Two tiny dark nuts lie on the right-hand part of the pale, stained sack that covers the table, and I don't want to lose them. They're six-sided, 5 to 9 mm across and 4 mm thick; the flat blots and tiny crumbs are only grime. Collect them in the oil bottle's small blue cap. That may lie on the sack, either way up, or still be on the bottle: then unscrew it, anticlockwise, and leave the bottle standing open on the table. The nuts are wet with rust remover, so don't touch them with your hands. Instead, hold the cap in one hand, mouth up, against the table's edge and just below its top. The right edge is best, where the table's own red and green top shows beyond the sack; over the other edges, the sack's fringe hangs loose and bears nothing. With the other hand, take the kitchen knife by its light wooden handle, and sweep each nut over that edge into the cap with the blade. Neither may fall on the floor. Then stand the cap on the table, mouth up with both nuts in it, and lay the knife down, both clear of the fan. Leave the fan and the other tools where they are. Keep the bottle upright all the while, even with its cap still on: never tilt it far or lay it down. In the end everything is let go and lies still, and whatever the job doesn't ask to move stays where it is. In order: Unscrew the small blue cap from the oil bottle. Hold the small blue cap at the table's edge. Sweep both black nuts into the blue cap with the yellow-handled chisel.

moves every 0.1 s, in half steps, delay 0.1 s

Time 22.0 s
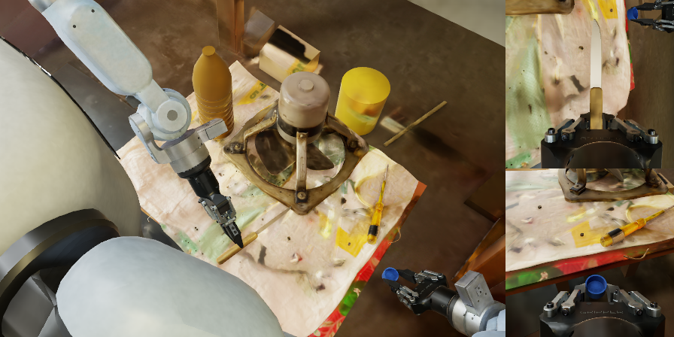C559 R573745329458571556580500560030e550632248 L499726335546569444546427449018e411609408

L613514433468464493490e507612442
L614518437468462495490
L607530464482478497490
L595542487496494498490
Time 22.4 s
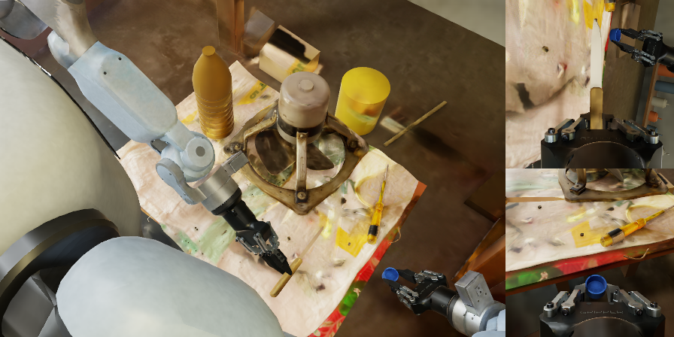C559 R573745329458571556580500560030e550632248 L522728321563554443552417479018e415628398

L570536510e538538458
L543526511e516530469
L516516507
L505506503
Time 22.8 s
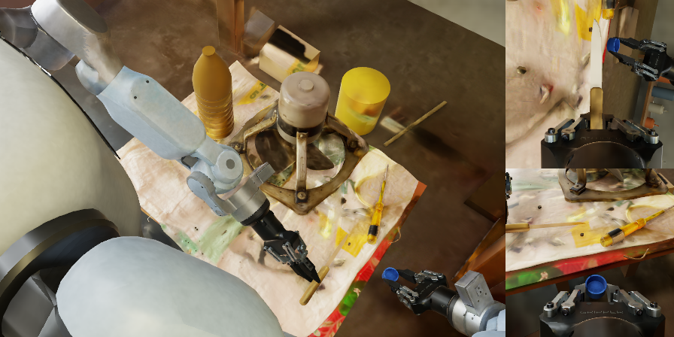C559 R573745329458571556580500560030e550632248 L534734320564553444551416480018e423635390

hold
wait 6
R500502500 L501508502503500503490
R498504501 L503516503505500506490
R494506505 L504512502
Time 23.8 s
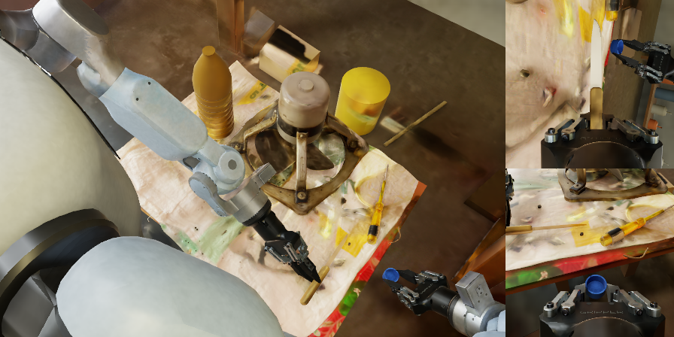C559 R573746329458572556580500559030e550632248 L534736321563555445553418479018e424636389

R489508509 L504510502
R489510509 L509508495
R488510507 L516504482e505518481
R491506505 L525500474e508522475
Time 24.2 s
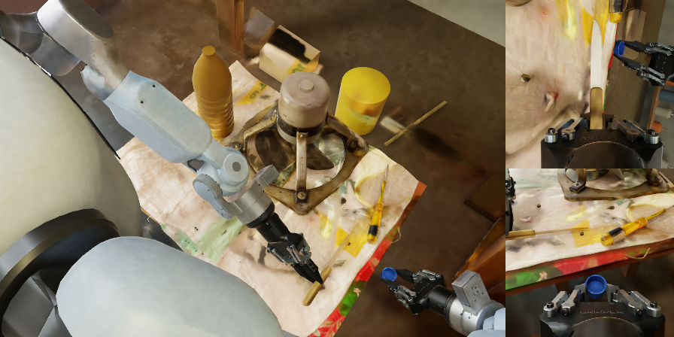C559 R572747330459571556580500559030e550633248 L536737320563556446554419478019e426637388

R491504505 L531500472
R491504505 L528500477
R490504503 L522500482
R491504502 L512502493
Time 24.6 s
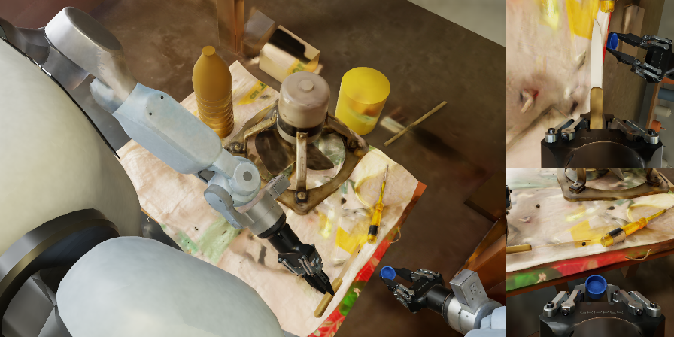C559 R571747331459571556580500559030e550633249 L541737315562556445554418478019e428640383

R493504501 L505500496e496508493
R496504501 Le493508495
R496504501
R496502501
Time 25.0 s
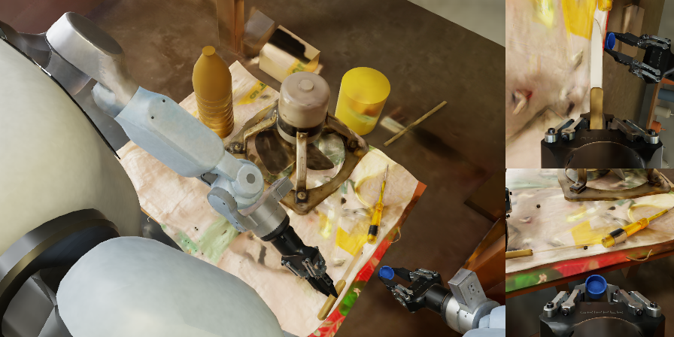C559 R571747331458571556580500559030e549633249 L542737314563556446554418478019e429641382

hold
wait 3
L506500495
R498500501 L512502490
R497500503 L519502485
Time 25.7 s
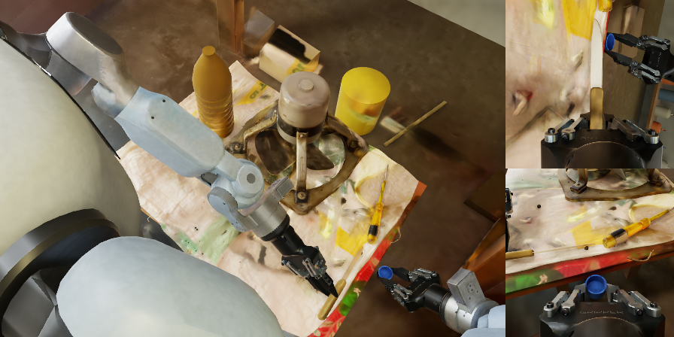C559 R570748331458571556580500560030e549633249 L543738314563556446554419478019e429641381

R495500504 L520502481
R495500504 L522502479e508516475
R494500502 L523502481e506518472
L522502482
